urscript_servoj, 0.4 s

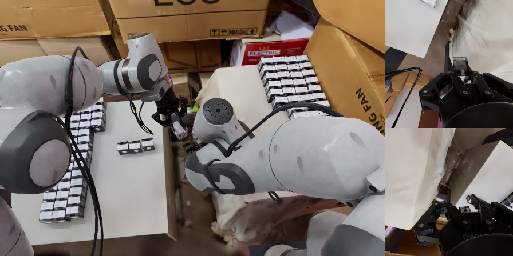R joints -102 -2 132 -153 0 164 6, 403 -78 300, 16 7 -98, -44 90 -1, 57. L joints -4 34 -22 -103 -13 117 134, 488 -2 289, -43 -25 -87, 51 -86 0, 32. Camera 71 -22 1136, 43 -4 -90, -8 -100 0
servoj([-1.7856, -0.0270, 2.3072, -2.6777, -0.0053, 2.8632, 0.0993]) # right
rq_move(89) # right
servoj([-0.0681, 0.5946, -0.3775, -1.8034, -0.2308, 2.0406, 2.3459]) # left
rq_move(162) # left

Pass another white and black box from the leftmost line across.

servoj([-2.0047, 0.1776, 2.2945, -2.7866, -0.5907, 2.7814, 0.8643]) # right
rq_move(88) # right
servoj([0.0807, 0.5359, -0.3163, -1.9744, -0.4061, 2.2356, 2.2633]) # left
rq_move(255) # left
